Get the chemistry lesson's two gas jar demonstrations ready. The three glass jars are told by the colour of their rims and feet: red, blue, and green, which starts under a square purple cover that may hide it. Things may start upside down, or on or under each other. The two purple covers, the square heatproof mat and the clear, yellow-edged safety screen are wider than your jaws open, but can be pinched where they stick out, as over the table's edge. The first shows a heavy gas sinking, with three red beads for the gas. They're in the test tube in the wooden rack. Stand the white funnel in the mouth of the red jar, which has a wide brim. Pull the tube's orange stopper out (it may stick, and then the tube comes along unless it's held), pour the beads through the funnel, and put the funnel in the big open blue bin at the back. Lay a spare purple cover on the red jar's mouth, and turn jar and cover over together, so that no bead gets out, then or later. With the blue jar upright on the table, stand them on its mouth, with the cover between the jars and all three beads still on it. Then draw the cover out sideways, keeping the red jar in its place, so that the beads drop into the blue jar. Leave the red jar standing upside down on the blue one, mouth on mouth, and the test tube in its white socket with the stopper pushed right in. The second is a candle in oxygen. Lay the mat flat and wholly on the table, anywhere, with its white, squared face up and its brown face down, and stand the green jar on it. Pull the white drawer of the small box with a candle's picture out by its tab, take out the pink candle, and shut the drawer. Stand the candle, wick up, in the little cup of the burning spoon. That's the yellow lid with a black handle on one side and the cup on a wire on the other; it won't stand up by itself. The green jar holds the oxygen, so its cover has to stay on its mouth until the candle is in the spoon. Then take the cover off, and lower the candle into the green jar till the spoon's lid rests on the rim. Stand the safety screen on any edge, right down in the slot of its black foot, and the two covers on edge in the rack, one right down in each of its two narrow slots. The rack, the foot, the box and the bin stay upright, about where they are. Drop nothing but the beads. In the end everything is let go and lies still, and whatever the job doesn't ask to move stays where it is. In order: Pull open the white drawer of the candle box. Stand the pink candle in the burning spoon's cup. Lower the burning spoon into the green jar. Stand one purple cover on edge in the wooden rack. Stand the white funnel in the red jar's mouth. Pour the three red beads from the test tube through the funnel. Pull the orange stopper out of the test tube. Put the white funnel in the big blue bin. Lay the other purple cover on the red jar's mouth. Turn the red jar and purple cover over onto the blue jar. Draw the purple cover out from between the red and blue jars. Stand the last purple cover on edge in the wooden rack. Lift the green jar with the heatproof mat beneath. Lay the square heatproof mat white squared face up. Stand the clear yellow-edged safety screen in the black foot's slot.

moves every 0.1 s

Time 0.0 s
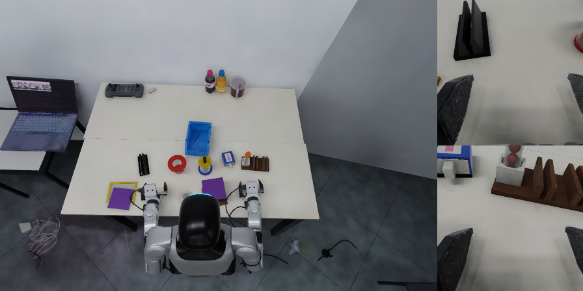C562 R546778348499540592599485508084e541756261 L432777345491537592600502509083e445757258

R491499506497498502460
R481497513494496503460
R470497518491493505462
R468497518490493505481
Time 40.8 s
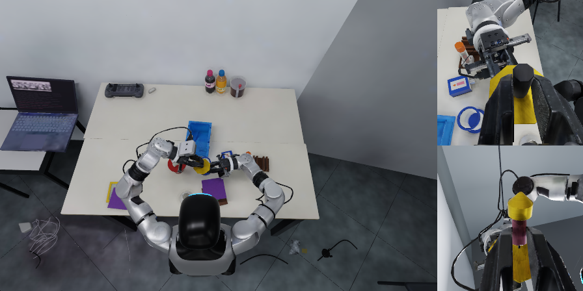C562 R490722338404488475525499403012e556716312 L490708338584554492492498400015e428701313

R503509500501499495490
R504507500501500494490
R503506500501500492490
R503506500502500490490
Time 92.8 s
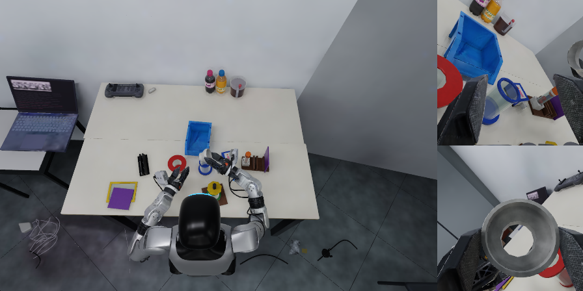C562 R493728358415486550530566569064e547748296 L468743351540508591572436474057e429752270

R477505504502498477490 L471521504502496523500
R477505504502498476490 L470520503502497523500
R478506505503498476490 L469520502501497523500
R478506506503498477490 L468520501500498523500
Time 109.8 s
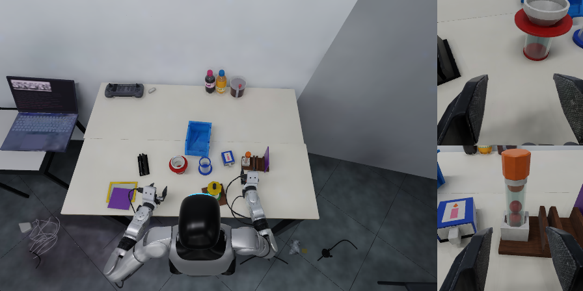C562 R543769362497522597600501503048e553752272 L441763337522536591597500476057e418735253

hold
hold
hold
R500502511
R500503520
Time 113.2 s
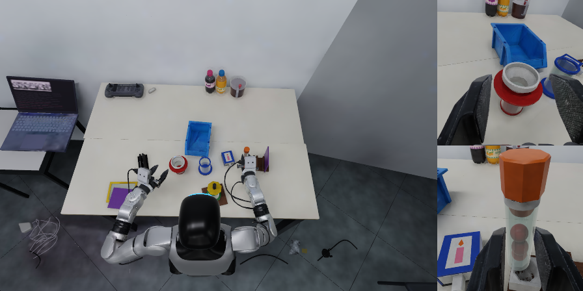C562 R539760375490524597599498510024e554749286 L446744351549519585587481455050e413733267

R472488494497485496490 L504463508504510487500
R477491494497487496490 L502468507504508490500
R474491493496485496490 L503468504504508489500
R471490492496483495490 L504466503505508488500
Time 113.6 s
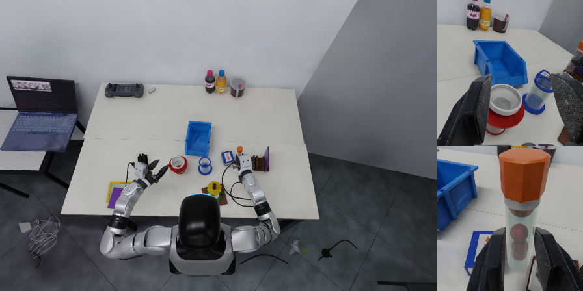C562 R530756374475528593596494527024e556746288 L449734352560509580578472445050e412732271

R465487491495479494490 L504465502505508489500
R463488490495478494490 L502469502505507490500
R462490489494479493490 L500480501503504494500
R461491489494480494490 L498488502502501497500
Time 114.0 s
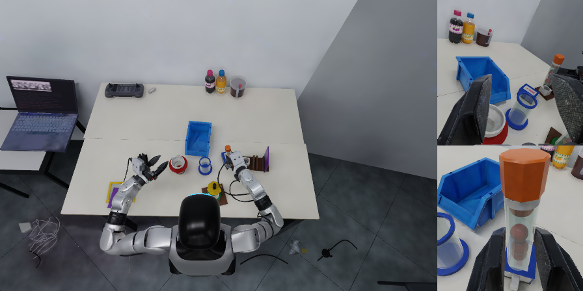C562 R516750372454534582585489552024e558741294 L450727353566501575571466438050e412731274

R474495492495487496490 L497493501
R476496492495487496490 L497493502
R472494492496486495490 L497493502
R474494494496487496490 L497494502
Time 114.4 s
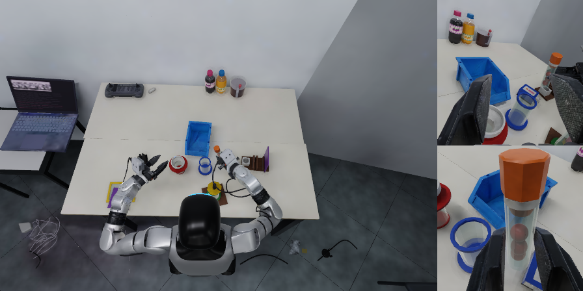C562 R505747369442540571573487567024e557737301 L450726353566500575571466438050e412731274

R472496494496488496490 L498495501
R469496494495488496490 L499496501
R467495494495488496490 L500498500
R467496494495488495490
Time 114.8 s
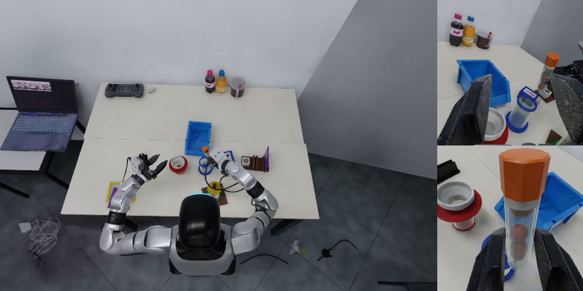C562 R493744367433545559560486578024e552733308 L450725353566499575571467438050e412730274

R466496494495487495490
R466495495495487495490
R466495495495488496490
R466495496495488496490e473487518
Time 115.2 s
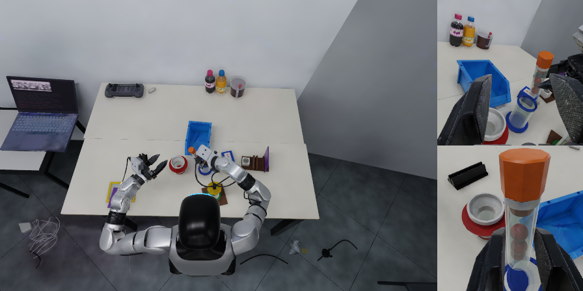C562 R479741364426551544544487589024e544727316 L450725353566499575571467438050e412730274

R467495496496488496490
R471495499497490495490
R477495501497493496490
R481496501497494497490
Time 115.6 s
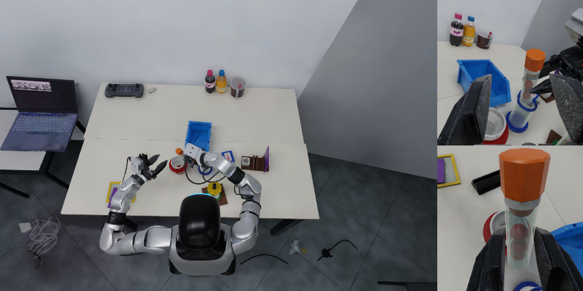C562 R468739362424556531531489595024e535722320 L450725353566499575571467438050e412730274

R485496501498495498490
R489495502499496499490
R490495502500497499490
R492495503500498500490
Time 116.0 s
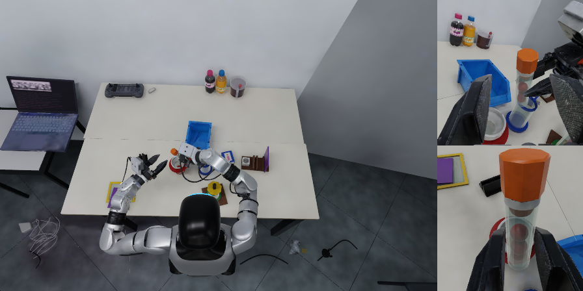C562 R463739362423559526525490596024e531719322 L450725353566500575571467438050e412730274

R493495503500498500490
R493494503500498500490
R492494503
R492494503500498500490
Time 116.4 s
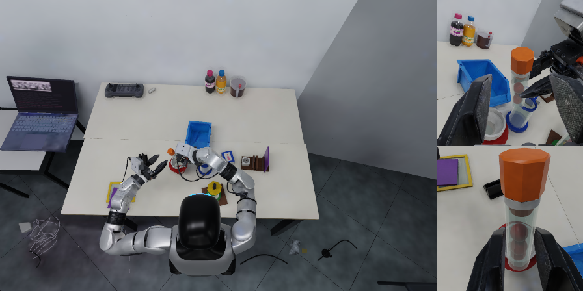C562 R460738361423560523521491597024e529718322 L450725353566500575571467438050e412730274

R495495503
R499496504
R500496503
R500495503
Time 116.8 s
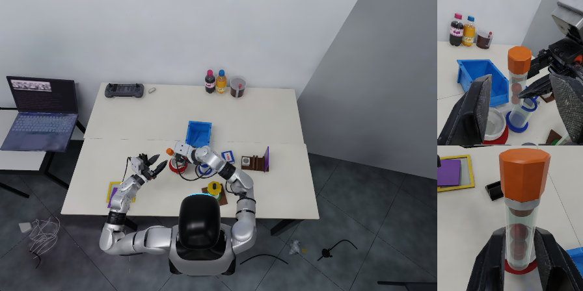C562 R460738361423560521520491598024e527717322 L450725353566500575571467438050e412730274

R500496503
R500496503
R500496503
R500496502
R500497501
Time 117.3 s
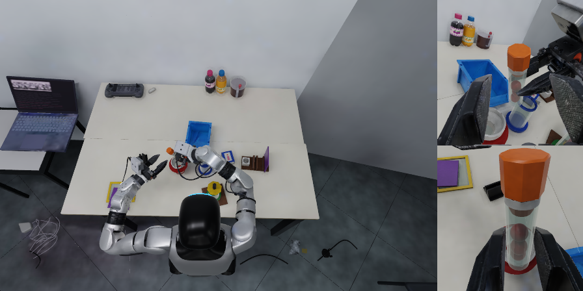C562 R460737362423560522521491597024e527717322 L450725353566500575571467438050e412730274

hold
hold
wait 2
L506498507
L511497513
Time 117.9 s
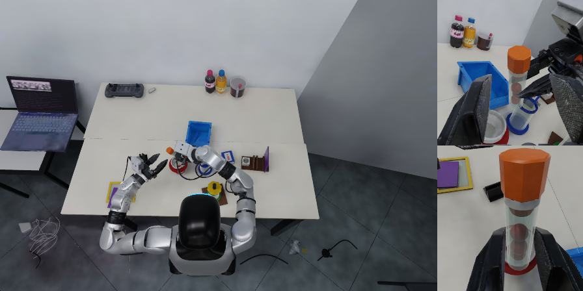C562 R460737362423559522521491597024e527717322 L451723354566498575571468437050e412731275

L511500512
L508506511
L507505510
L508503510
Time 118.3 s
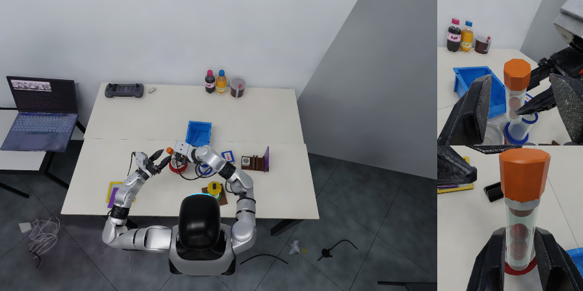C562 R460737362423559522521490597024e527717322 L454723358566498575571468437050e413731280

L507504509
L505504507
L504504506
L504503506
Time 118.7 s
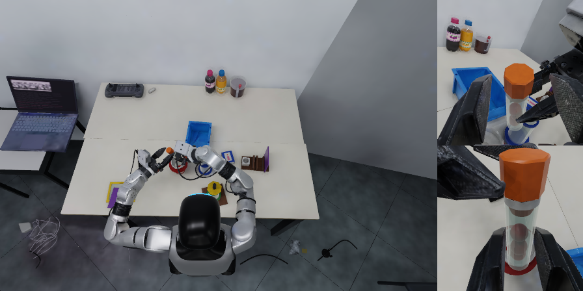C562 R460737362423559522521490597024e527717322 L456723360566499575571467437050e413732283

L505503507
L505503506
L503504504499500500460
L502503502499500500460
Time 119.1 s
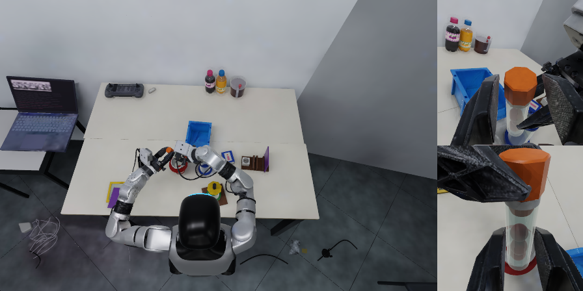C562 R460737362423559522521490597024e527717322 L457723362566499575571467438031e414732285

L501502501499500500462
L501501501499501500475
L501501501500501500476
L501501501500501500476
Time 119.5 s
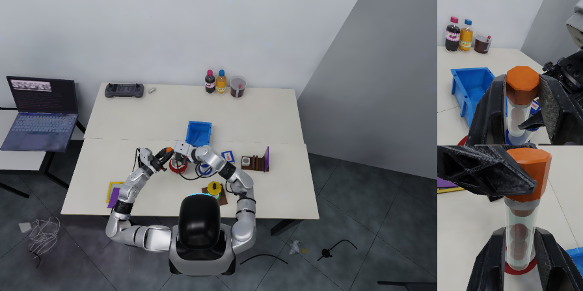C562 R460737362423559522521491597024e527717322 L457723362566499575571467438025e414732285

hold
hold
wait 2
R500502499 L499498500
R501505499 L498495500
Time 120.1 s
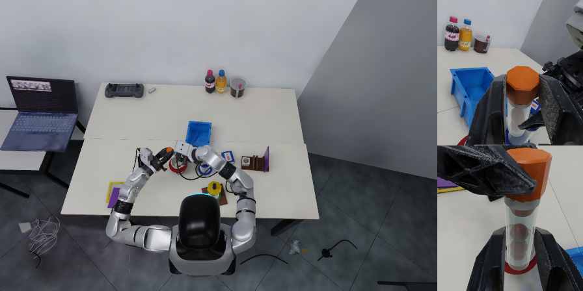C562 R460737362423559522521491597024e528717322 L457724362566499575570467437025e414732285

R502507499 L497493500
R504508500 L496489500
R505509501 L494486500
R505509501 L494486500
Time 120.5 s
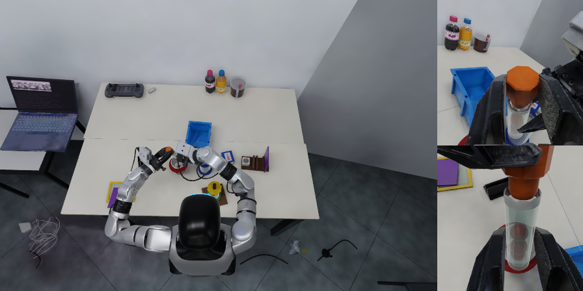C562 R461739362422559522521491597024e529719322 L457722362567500575570467437025e414731285

R503507501 L496490500
R502504500 L497493500
R502503500 L498494500
R502503500 L498494500
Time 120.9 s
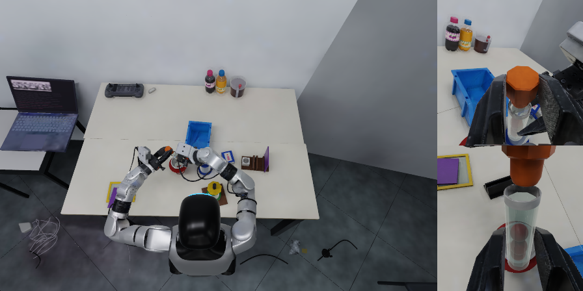C562 R461740362422558522520490597024e529719322 L456721362567500575570466437025e413730285

R502503501 L498494500
R502503501 L498494500
R502503501 L499496500
R501502501 L499498500
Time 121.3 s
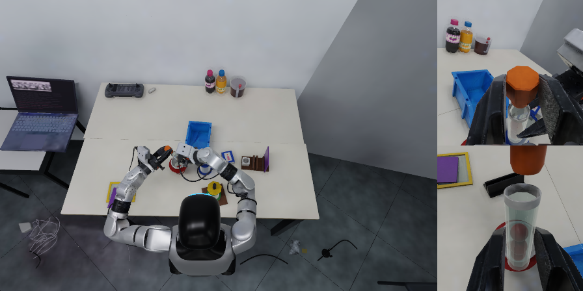C562 R461740362422559522520490597024e529719322 L456720362566499575570467437025e413730285

hold
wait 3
R504502502504498497490
R509505505507497494490
R515507508511494491490
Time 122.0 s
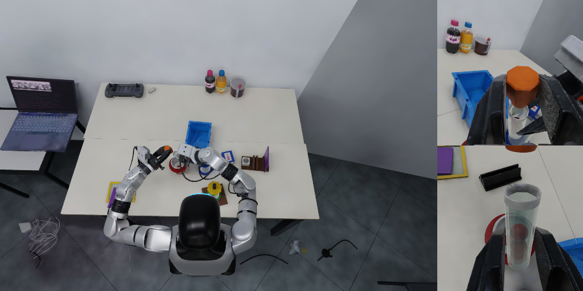C562 R464742363425562523518486597024e531719322 L456720362566499575570467437025e413730285

R517507509514492490490
R517507511517491489490
R516508511517490488490
R512509511517490488490
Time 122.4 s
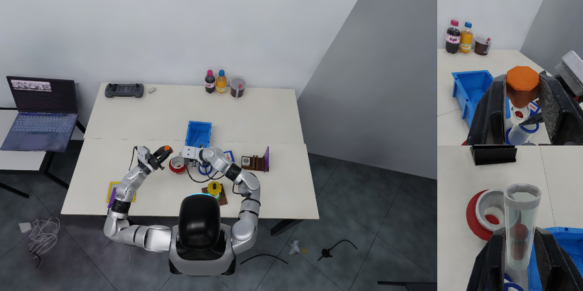C562 R470746367431567527505467594024e534718322 L456720362566499575570467437025e413730285

R509508512517491488490
R505508513518491488490
R501508514518491487490
R496508514517492487490
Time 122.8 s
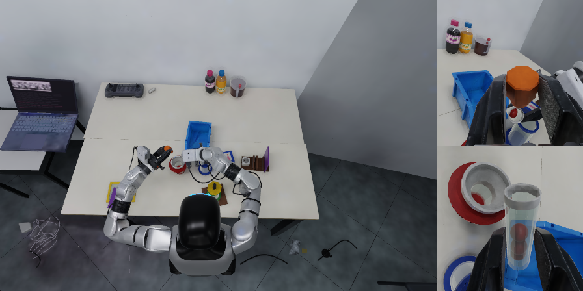C562 R471749370438571533489450586024e533718322 L456720362566499575570467437025e413730285

R492507511515492489490
R494505509512494492490
R496503509510496494490
R494501508509497495490
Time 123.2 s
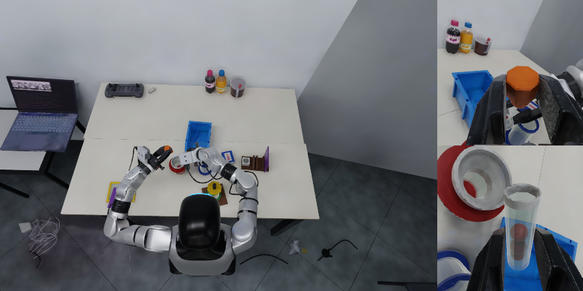C562 R469752373442572538477441577024e530717322 L456720362566499575570467437025e413730285

R493501508508497495490
R495501507507497495490
R496501507507497495490
R496501507508497495490
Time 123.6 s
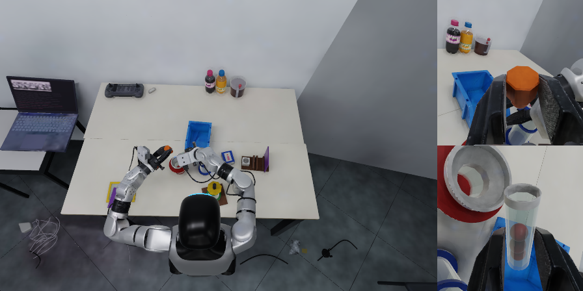C562 R467754374445573541470437572024e527717322 L456720362566499575570467437025e413730285

R496499506506498497490
R499498505504500499490
R499497503
R499496502
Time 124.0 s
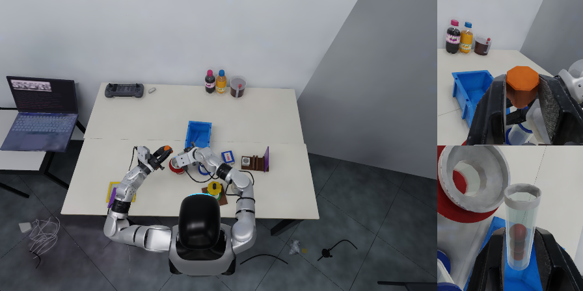C562 R467754375446572542468435569024e526717322 L456720362566499575570467437025e413730285

R499497502
R500497502
R500497502
R500498502
hold
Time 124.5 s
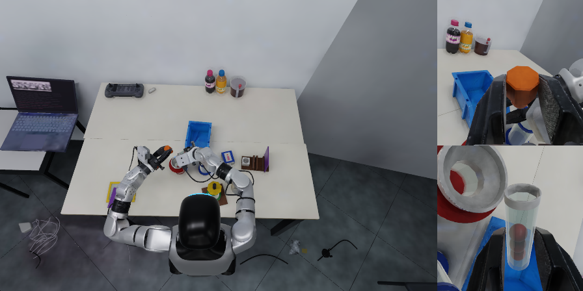C562 R467753376446572543468435569024e526717322 L456720362566499575570467437025e413730285

hold
hold
hold
R499501500503499497490
R500502500506499493490
